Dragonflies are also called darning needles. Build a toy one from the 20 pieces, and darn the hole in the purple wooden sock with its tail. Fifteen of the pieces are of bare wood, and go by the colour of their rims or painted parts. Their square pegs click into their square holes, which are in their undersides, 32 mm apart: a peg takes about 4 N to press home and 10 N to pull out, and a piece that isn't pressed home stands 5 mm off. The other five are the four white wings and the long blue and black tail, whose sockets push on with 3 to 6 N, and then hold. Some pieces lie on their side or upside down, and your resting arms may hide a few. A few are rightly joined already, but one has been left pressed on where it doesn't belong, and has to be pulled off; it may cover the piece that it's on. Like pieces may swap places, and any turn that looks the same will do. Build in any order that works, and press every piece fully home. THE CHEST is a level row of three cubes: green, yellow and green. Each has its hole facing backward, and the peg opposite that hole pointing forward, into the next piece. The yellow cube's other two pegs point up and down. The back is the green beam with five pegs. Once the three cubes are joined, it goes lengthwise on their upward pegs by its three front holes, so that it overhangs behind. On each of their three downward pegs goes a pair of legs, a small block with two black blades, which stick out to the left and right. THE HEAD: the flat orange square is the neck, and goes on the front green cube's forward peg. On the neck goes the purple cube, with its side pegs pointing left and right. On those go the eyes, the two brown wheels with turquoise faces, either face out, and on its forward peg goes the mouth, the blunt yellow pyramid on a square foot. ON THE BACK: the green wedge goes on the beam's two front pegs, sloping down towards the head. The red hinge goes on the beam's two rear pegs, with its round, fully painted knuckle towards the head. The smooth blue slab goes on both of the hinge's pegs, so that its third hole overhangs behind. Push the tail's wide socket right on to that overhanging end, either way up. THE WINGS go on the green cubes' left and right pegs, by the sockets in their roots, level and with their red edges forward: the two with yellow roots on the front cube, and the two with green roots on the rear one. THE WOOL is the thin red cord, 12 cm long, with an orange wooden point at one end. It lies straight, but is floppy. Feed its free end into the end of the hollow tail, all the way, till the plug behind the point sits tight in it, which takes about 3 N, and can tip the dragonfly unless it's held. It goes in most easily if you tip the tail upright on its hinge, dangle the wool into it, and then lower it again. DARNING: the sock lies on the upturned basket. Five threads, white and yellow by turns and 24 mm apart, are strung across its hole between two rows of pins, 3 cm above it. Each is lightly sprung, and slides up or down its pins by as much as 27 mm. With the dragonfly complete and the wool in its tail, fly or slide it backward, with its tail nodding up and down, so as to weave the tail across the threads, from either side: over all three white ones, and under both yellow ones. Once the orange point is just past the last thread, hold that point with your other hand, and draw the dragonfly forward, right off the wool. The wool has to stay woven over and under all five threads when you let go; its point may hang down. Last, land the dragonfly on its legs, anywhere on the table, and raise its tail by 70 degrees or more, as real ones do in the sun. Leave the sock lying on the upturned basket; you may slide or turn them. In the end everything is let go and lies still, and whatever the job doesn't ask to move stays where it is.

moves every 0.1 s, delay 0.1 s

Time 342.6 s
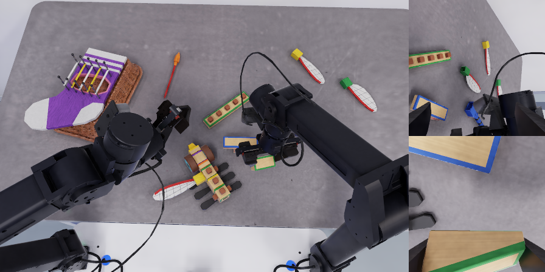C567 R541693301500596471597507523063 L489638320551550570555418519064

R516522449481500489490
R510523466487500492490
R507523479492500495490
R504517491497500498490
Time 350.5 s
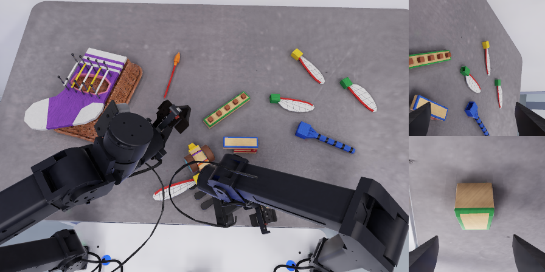C567 R541693288548587510479500598057 L489638320551550570555418519065

R508513502
R510516504
R510518504501499501500
R509518504
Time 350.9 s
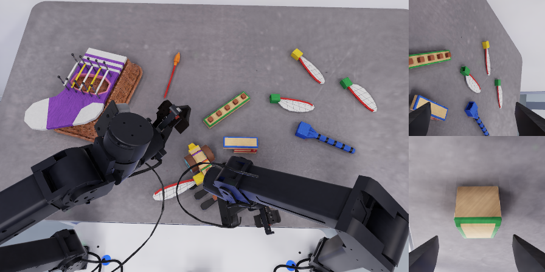C567 R546699288549587511478500598057 L489638320551550570555418519065

R507515504
R506512504500499501500
R503507502
R501503501
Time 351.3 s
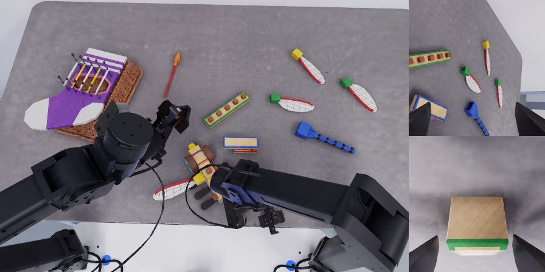C567 R548703289548587511477500597057 L489638320551550570555418519065

R500501501500500500460
R500500500500500500460
R500500500500500500473
R500501500500500500485
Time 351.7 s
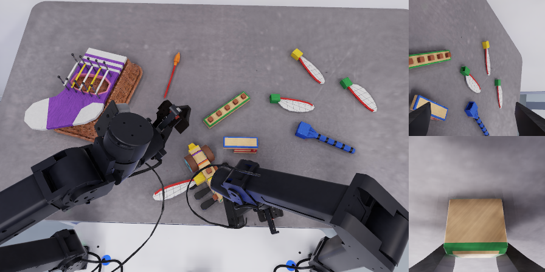C567 R548703289548587511477500597031 L489638320551550570555418519065

R500500500500500500485
R501500500500500500485
R500498500
R500496500
R500490500
R501484500
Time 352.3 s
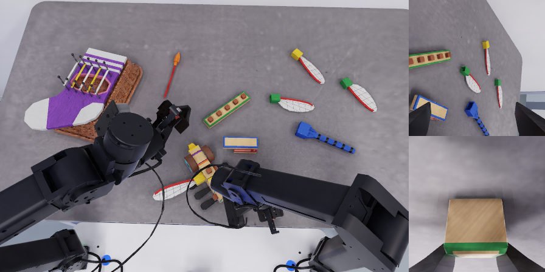C567 R547702289547587512477500597031 L489638320551550570555418519065

R501480499
R502478499
R502485499
R502494498
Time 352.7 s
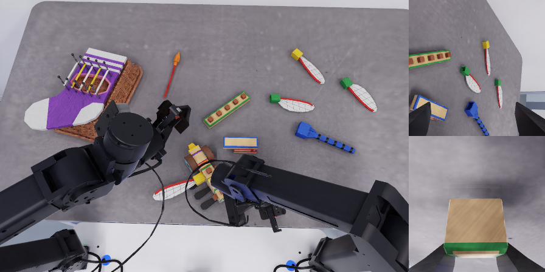C567 R548695289547587512476499597031 L489638320551550570555418519065

R501499499
hold
hold
R499496508500499500490
R497494516499497500490
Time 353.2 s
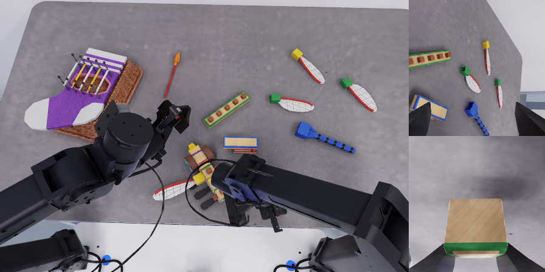C567 R547694291547587512476500597031 L489638320551550570555418519065

R494489531499494501490
R493486541499492501490
R489484553499489501490
R487485559498487501490
